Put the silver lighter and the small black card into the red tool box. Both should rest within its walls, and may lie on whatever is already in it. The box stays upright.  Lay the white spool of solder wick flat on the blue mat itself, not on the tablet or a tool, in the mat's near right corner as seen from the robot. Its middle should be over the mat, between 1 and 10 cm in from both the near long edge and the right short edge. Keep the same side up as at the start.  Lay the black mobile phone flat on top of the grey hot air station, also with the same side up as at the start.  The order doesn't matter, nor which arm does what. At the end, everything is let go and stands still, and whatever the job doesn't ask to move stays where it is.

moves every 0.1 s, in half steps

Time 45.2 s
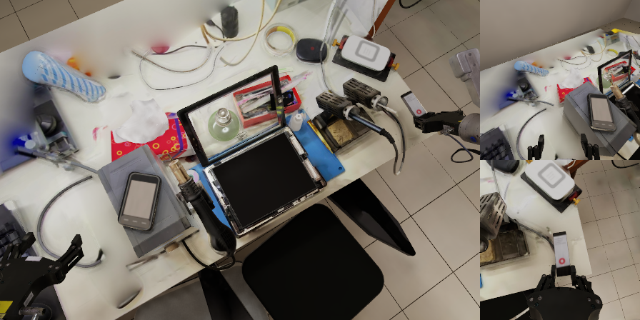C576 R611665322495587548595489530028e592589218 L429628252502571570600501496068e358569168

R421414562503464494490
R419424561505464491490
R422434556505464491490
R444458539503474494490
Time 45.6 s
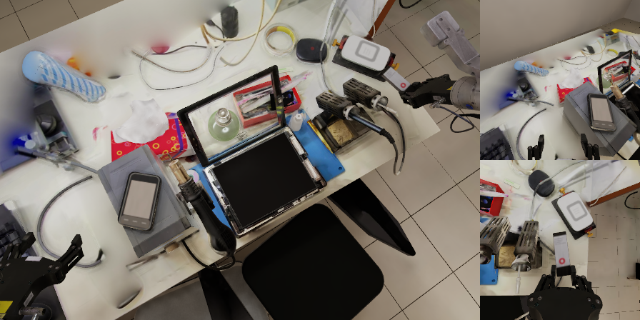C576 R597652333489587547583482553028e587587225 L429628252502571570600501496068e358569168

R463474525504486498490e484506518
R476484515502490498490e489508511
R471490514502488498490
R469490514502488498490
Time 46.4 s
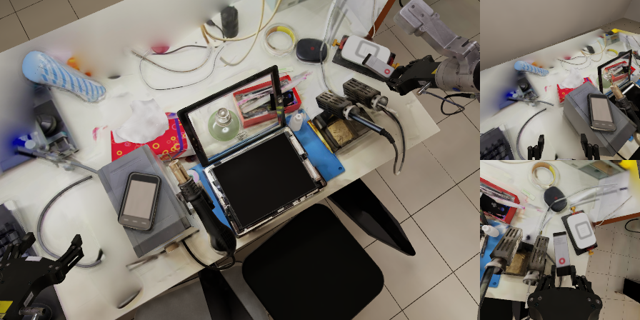C576 R587648338485587547572477565028e582588230 L429628252502571570600501496068e358569168

R469496510502486498490
R471498510502488498490
R471498510502488498490
R473498509501488496490
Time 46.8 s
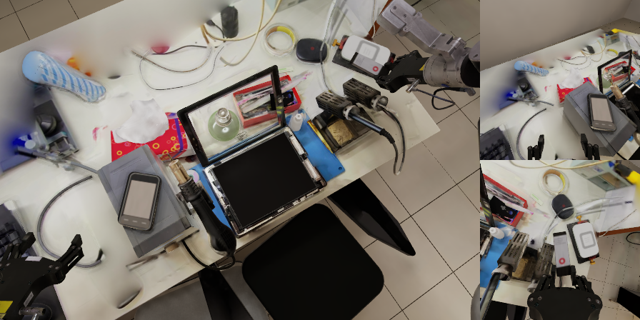C576 R581648340483587547565474571028e581588231 L429628252502571570600501496068e358569168

R473500509504488498490
R471504508504488498490
R472506505502488498490
R470506506502486498490
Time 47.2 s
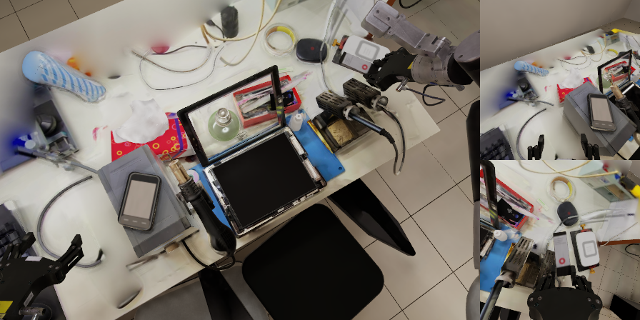C576 R576649341480586547558472576028e580588232 L429628252502571570600501496068e358569168

R470508506502486498490
R472508503502488498490
R472510503502488498490
R472510503504486498490
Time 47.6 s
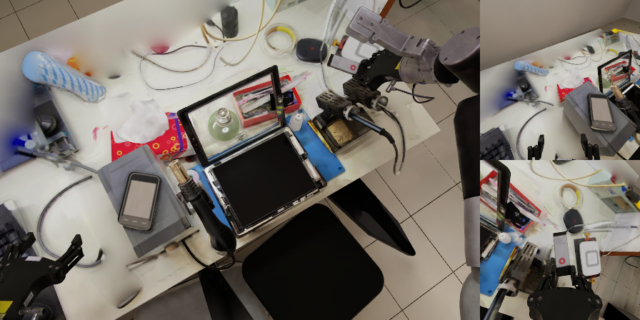C576 R570650342477586546550469581028e578589233 L429628252502571570600501496068e358569168

R472512503504486498490
R472512503502488498490
R470512504502488498490
R472510503504488498490
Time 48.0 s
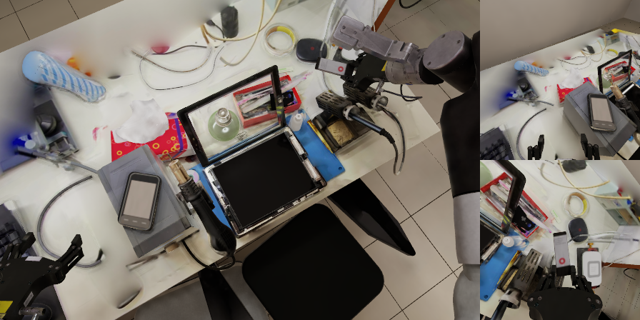C576 R564653343474585546542467585028e577590234 L429628252502571570600501496068e358569168

R474512501504488498490
R472512501502486498490
R472512501502486498490
R474512501502488498490
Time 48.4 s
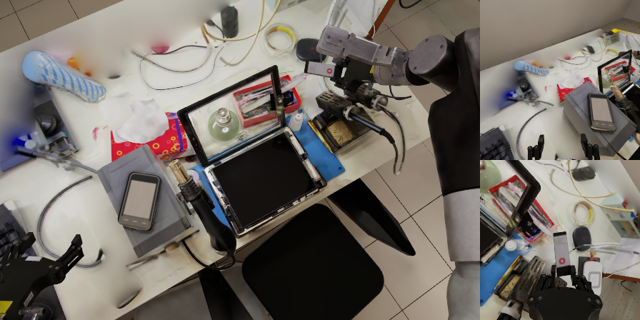C576 R559655343471585545533465588028e576591235 L429628252502571570600501496068e358569168

R476514501502488498490
R474512501504488500490
R476514501504488500490
R476514499502486500490
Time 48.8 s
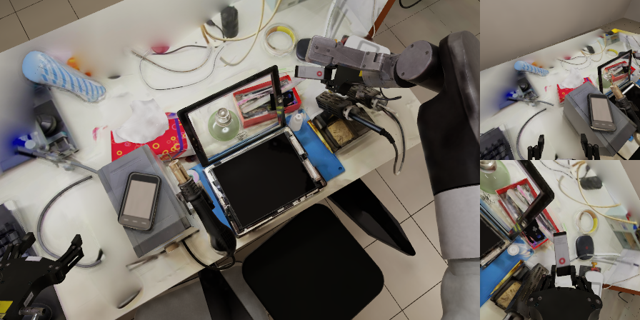C576 R554657343468584544524462589028e574592236 L429628252502571570600501496068e358569168

R474514499502486498490
R473516497502486498490
R473516497502486500490
R482512498502490500490
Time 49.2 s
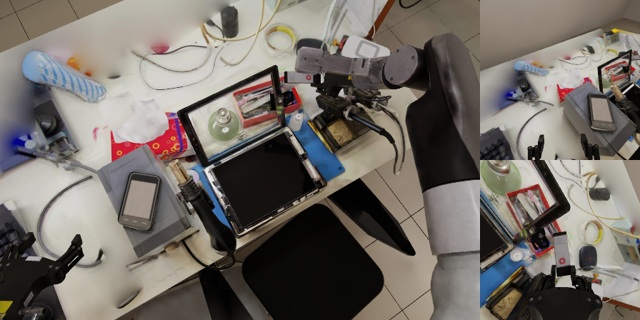C576 R548660343464583542515461591028e572593237 L429628252502571570600501496068e358569168

R481512496502490500490
R479514495504486500490
R479516495502486500490
R481516494502488500490
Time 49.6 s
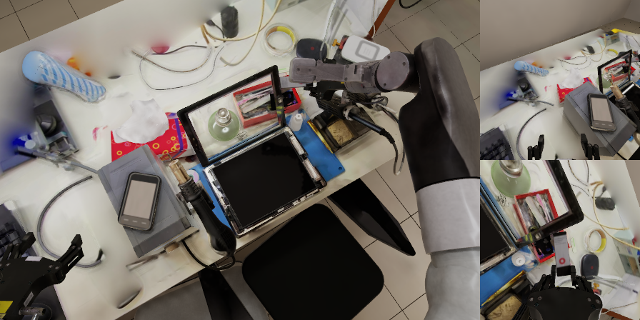C576 R544663342460582540506459591028e571594238 L429628252502571570600501496068e358569168

R483514494502490500490
R485512494500490500490
R487508496500492500490
R489508495500494500490
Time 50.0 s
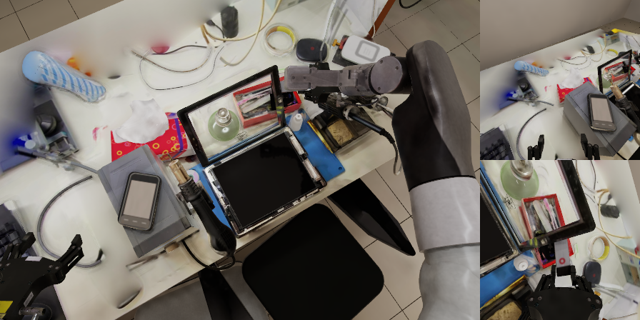C576 R541665341458582538500458591028e570595239 L429628252502571570600501496068e358569168

R491510495502494502490
R491510495502494502490
R493508495500494500490
R494504497500494500490
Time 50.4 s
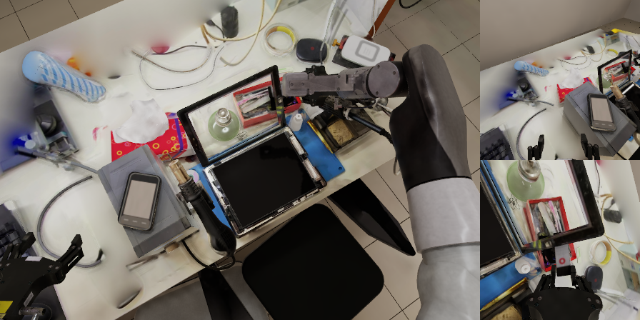C576 R540667340455582537497457590028e570596239 L429628252502571570600501496068e358569168

R493506495500494500490
R493506495
R496506497500496500490
R496504497
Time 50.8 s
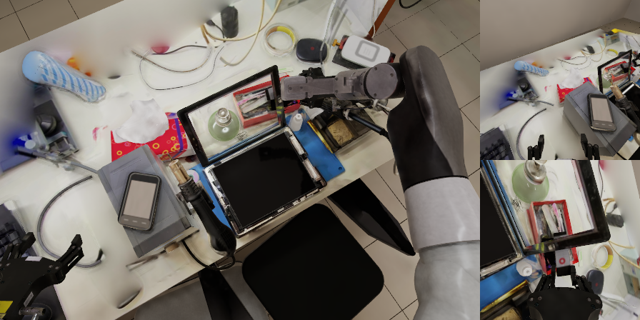C576 R538668339454581535494457590028e569597239 L429628252502571570600501496068e358569168

R496506497500496500490
R496506497502494500490
R496506497
R496506497500496502490
